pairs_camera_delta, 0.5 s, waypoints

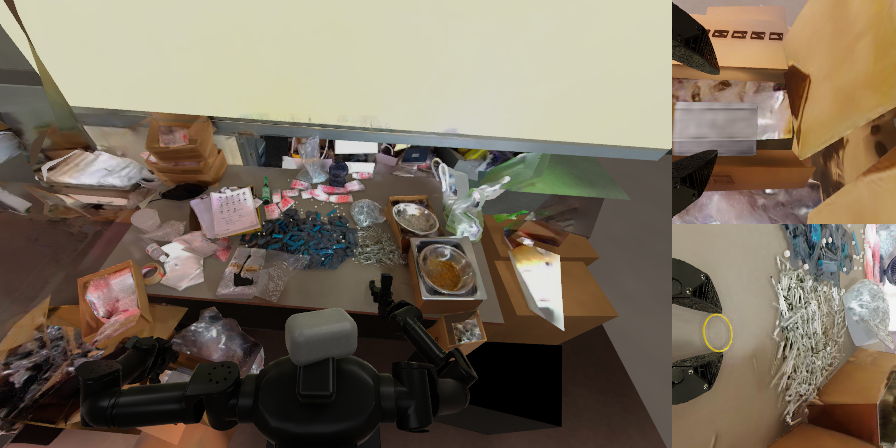R 214 290 1389, 3 -24 97, 100 6 -2, 42. L -715 631 1171, -26 72 64, 26 -59 76, 78. Camera 1261, 2 -64 -77

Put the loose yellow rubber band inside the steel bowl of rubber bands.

R: position x=+3 y=-104 z=-128 rotation rx=-0.3 ry=+0.0 rz=+0.0 grip=-22 | L: position x=+0 y=+0 z=+0 rotation rx=+0.0 ry=+0.1 rz=+0.0 grip=-1
